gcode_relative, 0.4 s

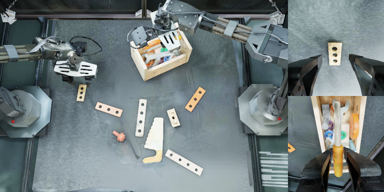R 223 -71 157, 2 0 -100, 92 38 2, 19. L 107 254 45, -17 1 -99, -10 -99 1, 49. Camera -241 5 1034, 29 0 -96, -1 -100 0

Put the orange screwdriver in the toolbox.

T1 G91 G1 X1.2 Y0.1 Z-52.6 A0.2 B0.4 C0.1 S0.0
T2 G91 G1 X0.0 Y0.2 Z-22.7 A0.0 B0.0 C0.0 S48.7
